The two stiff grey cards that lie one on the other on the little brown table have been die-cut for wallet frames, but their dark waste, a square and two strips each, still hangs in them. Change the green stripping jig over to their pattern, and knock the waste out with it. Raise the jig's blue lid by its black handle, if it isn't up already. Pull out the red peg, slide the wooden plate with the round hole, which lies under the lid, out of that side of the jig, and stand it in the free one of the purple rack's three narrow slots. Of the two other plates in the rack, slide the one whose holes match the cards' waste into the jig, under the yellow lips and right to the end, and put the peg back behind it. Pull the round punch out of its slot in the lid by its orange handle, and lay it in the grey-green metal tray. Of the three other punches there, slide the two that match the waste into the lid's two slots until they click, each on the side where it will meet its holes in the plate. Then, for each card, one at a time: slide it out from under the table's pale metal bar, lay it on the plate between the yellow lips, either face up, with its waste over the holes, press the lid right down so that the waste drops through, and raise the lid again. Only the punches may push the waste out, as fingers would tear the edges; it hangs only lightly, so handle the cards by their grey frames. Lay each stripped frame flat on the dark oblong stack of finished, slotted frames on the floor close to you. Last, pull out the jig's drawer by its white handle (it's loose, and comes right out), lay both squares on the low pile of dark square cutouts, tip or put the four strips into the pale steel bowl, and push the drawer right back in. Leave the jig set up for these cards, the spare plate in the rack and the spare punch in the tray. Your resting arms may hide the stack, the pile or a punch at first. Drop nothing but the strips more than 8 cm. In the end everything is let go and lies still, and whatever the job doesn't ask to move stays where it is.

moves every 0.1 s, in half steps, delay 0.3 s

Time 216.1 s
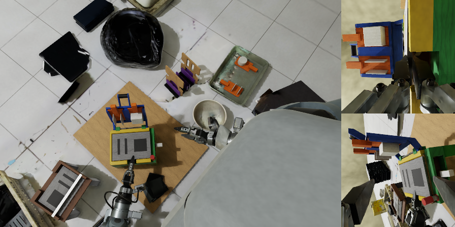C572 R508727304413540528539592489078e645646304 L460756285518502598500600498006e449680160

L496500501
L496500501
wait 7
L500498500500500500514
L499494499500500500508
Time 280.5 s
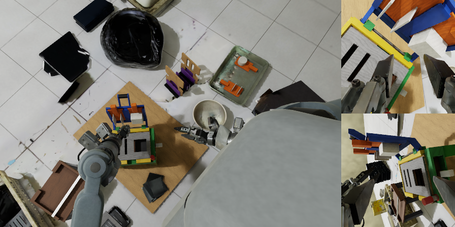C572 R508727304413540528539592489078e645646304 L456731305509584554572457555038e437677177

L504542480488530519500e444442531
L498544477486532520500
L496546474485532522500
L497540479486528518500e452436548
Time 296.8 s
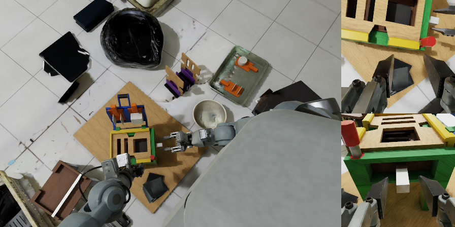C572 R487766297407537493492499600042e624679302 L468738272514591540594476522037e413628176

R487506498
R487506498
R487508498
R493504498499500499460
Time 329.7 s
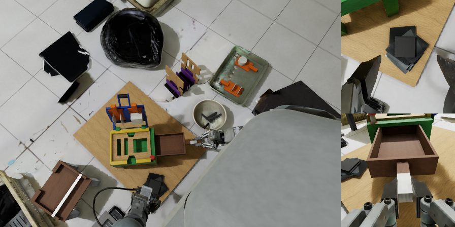C572 R521765299408539493492500600016e640665282 L479754246512591539596500472070e414629173

R432506496
R453498496
R453496496
R439500495e471532486
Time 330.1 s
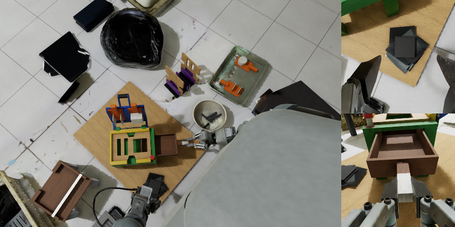C572 R510768299407536491491500600016e635673281 L479754246512591539596500472070e414629173

R448496496e475528487
R452494497
R449498497
R446496497
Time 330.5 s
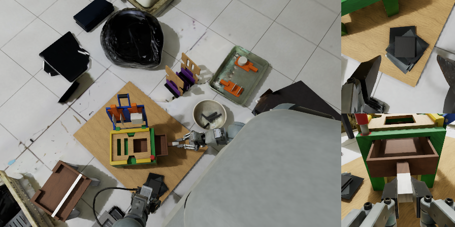C572 R500767298407536491491500600016e630678279 L479754246512591539596500472070e414629173

R456496496
R465498497
R472498498
R479500500
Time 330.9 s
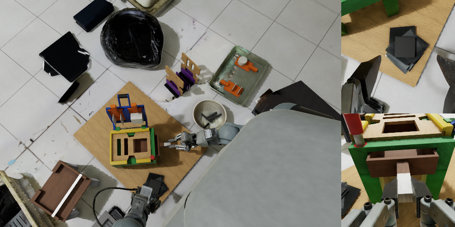C572 R490767297407536491491500600016e625683278 L479754246512591539596500472070e414629173

R483500499
R486500499
R486500499
R486500499
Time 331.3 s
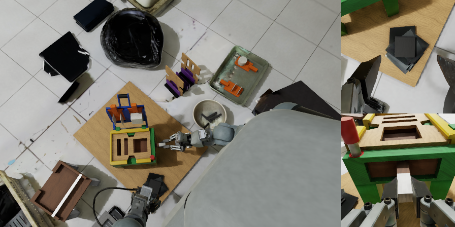C572 R486767297407536491491500600016e622685278 L479754246512591539596500472070e414629173

R486502499
R492502500
hold
hold
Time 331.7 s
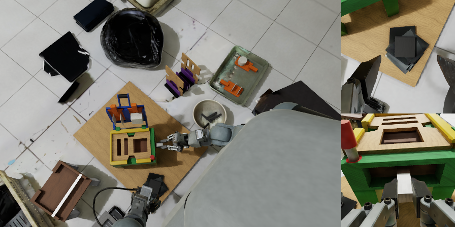C572 R483767297407536491491500600016e621686278 L479754246512591539596500472070e414629173

hold
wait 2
R500500500501500501527
R500500500501500501527
R500500500500500500522
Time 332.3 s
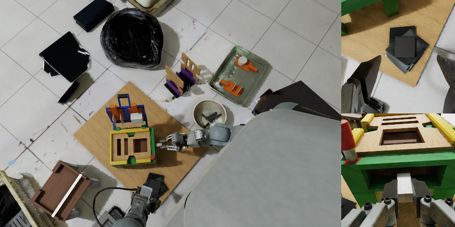C572 R482767297407536491491500600016e620687278 L479754246512591539596500472070e414629173

R500500500500500500506
hold
hold
R530488503
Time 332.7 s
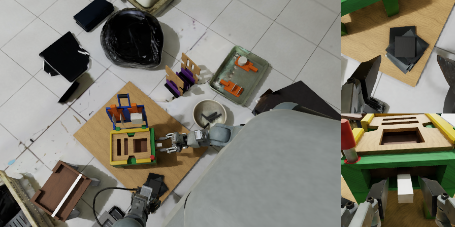C572 R482768297407535491491500600041e621686278 L479754246512591539596500472070e414629173

R556478506
R551484506
R535482506
R533478510
R528478523
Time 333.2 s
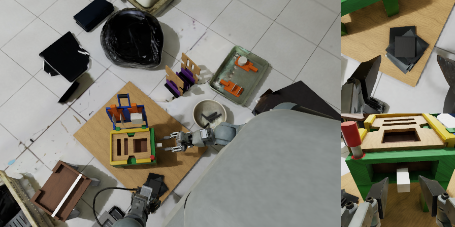C572 R490765297407536491491499600041e626682279 L479754246512591539596500472070e414629173

R517476531
R504468550
R500464559
R497464562
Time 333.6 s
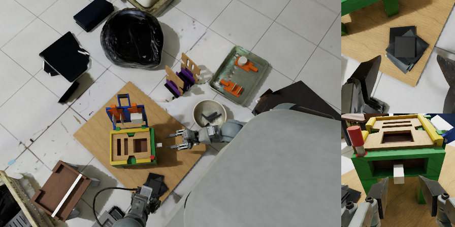C572 R495761301407535491491500600041e630678281 L479754246512591539596500472070e414629173

R495462563
R496462565
R495464561
R497476538
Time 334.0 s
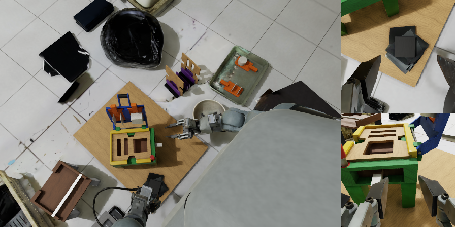C572 R495755313407536491491500600041e631676287 L479754246512591539596500472070e414629173

R497480530
R497480530
R497478532
R499482525
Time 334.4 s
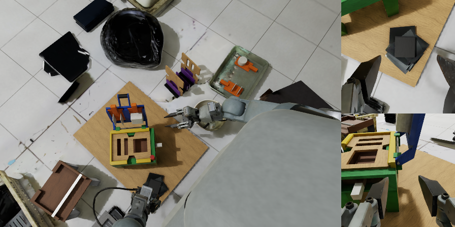C572 R494750321407536491491500600041e631675292 L479754246512591539596500472070e414629173

R499486520
R498488518
R498488515
R499490517
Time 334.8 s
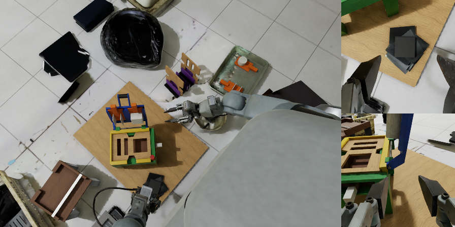C572 R494747326407535491491500600041e631674294 L479754246512591539596500472070e414629173

R499490517
R499490514
R501494510
R501496504
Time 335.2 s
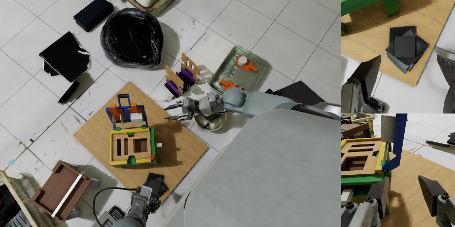C572 R494745329407535491491500600041e631674296 L479754246512591539596500472070e414629173

hold
hold
hold
hold
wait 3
